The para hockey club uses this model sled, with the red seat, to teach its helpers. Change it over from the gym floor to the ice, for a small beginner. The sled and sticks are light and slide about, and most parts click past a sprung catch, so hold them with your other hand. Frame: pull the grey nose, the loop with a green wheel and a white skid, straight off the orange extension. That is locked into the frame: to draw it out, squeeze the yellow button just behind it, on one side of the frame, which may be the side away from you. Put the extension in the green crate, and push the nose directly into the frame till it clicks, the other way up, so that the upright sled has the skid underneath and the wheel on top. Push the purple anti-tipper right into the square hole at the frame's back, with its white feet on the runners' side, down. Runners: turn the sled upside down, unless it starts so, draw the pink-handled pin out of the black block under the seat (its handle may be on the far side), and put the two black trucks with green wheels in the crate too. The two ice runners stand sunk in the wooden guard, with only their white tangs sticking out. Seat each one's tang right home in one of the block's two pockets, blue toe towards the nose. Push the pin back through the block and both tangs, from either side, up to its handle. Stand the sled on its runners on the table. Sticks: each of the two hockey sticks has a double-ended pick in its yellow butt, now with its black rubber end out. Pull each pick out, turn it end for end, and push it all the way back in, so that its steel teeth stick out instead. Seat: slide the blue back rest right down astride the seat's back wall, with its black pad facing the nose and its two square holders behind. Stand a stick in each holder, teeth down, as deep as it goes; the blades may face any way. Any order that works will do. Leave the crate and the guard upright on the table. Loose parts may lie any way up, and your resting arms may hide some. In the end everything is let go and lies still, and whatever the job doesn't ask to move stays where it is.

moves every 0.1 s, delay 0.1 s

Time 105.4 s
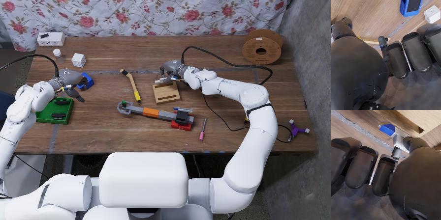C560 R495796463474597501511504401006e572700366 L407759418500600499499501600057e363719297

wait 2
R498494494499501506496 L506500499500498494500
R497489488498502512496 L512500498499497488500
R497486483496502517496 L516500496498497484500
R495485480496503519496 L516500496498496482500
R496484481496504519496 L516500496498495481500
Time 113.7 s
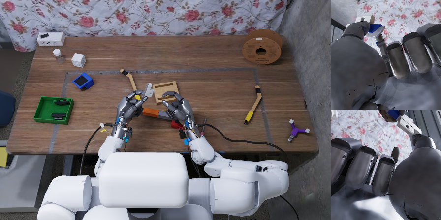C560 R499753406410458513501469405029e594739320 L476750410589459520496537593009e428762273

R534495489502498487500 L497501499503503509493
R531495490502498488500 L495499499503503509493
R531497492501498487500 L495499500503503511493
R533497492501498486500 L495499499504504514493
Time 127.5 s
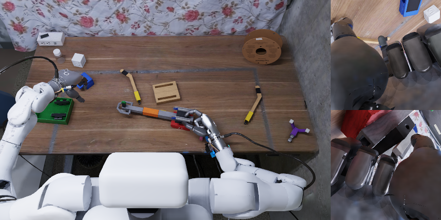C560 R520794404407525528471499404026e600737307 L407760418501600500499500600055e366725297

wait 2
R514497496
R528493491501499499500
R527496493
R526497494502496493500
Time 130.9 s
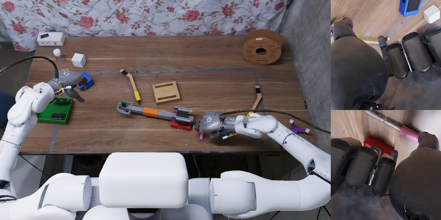C560 R542804391504598518577508437047e614706308 L407760418501600500499500600055e366725297

R492501500503496494500e497514498
R492502499502495494500
R491502498502495494500
R493500500502497496500
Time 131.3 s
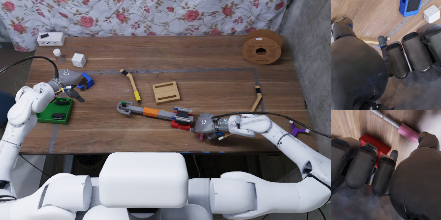C560 R539805390512597521581502442047e613710308 L407760418501600500499500600055e366725297

R496499500
Re499506497
Re499506497
hold
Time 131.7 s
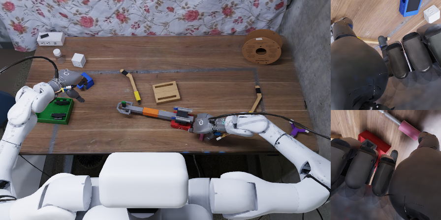C560 R538805390513597522582502443047e613711308 L407760418501600500499500600055e366725297

hold
hold
R502500500500494500500
R503500499500488500500
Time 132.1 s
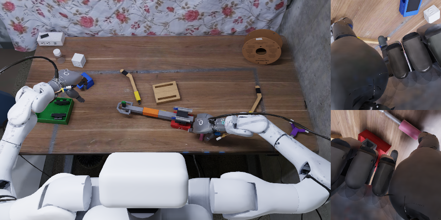C560 R539805390512597522584502446047e612713309 L407760418501600500499500600055e366725297

R503499500501485500500
R503499499500483500500
R503500499500485500500e491517512
R503499501500488500500e492515511
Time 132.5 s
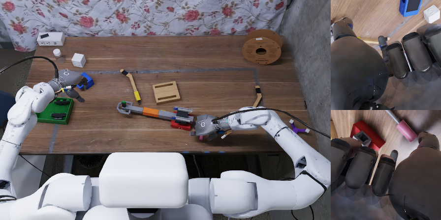C560 R540805389507597525594501467047e610716313 L407760418501600500499500600055e366725297

R501499501500494501500
R500498503
hold
hold
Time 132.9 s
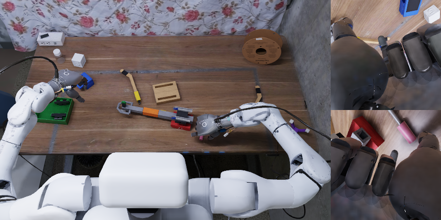C560 R541805389505597525596502472047e609719315 L407760418501600500499500600055e366725297

hold
R499507502500500500491
R500513504500500500491
R499510502
R499509502500500500488
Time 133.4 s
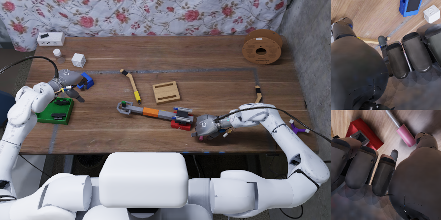C560 R541808390505597525596502472041e608721316 L407760418501600500499500600055e366725297

R499509503500500500488
R499510502
R499508502
R500507502
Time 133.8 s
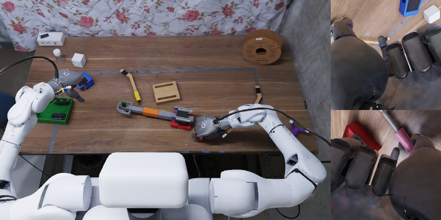C560 R541812391505597525596502472028e607723316 L407760418501600500499500600055e366725297

R500507502
R499506502
R499504501500501500472
R499503501500501501472
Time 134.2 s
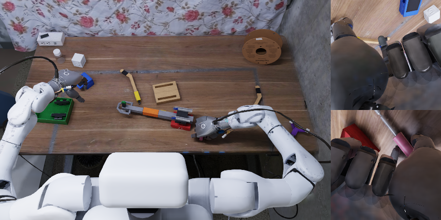C560 R541814392506597525596502472012e606724317 L407760418501600500499500600055e366725297

R499502500500500501490
R500502499500500500490
R500502499500500500490
R500502499
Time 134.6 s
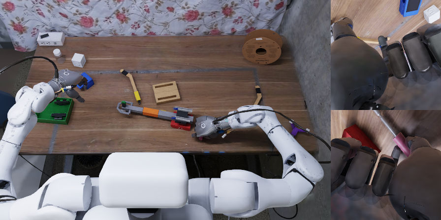C560 R540814392505597526596503472012e606723317 L407760418501600500499500600055e366726298

R500502499
R500502499
R500502499
R500502499
R500502499
R500502499
R500487497 L514505499499501499500
R499473495 L528511499499502498500
R499473498 L526509499
R494479492 L527509499500502498500
R489481481 L532510500500502497500
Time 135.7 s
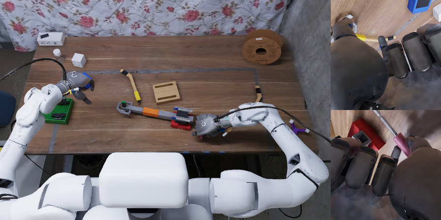C560 R539806389505597525596502471012e608719315 L416764418502600499501501600055e367727299

R486479477500498500490 L538513499500503497500
R492487487 L524507499
R490490484 L524507499500502497500
R486490476 L529509501500502497500
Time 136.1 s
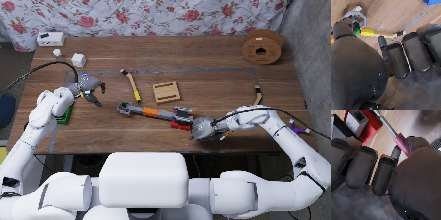C560 R535800382505597525596502472012e611715310 L426768418505600499503500600055e369730302

R482489468e505494479 L536513499499503497500
R489493480e500506484 L525507499500502498500
R485492482500498501490 L525506499500502497500
R479491479 L530509500500502497500
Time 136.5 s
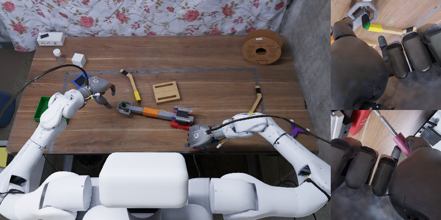C560 R530798372506597525596501473012e612714304 L437772417508600498506501600055e371734304

R474490473501498501490e499507486 L537512499499503497500
R485494483e496515487 L525506499500502497500
R478498497500498501490 L524506500500502497500
R470502507 L529510501500502497500
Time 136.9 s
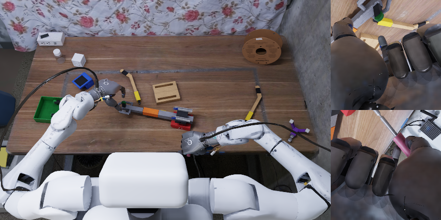C560 R522797366506597526597501475012e611719302 L447776417511599498509501600055e375738307

R461501507500497502490 L537513498499502497500
R475500503500498502490 L524507499
R485499511 L525507499500502497500
R490501519500499500490 L529509501500502497500
